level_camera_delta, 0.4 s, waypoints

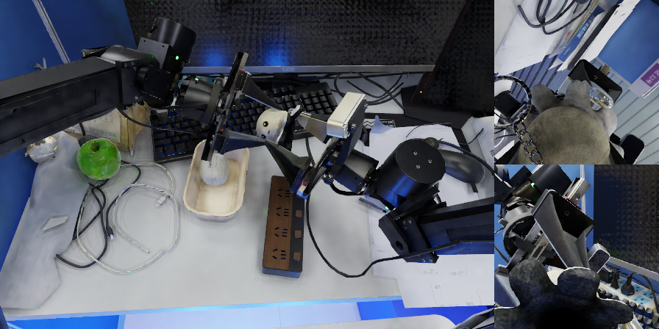R 58 390 360, -83 -15 53, 53 5 85, 75. L 35 386 369, 93 34 -12, 35 -77 54, 52. Camera 602, 0 80 60, 100 0 0

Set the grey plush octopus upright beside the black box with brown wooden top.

R500499500500500500512 L500501501501499501460
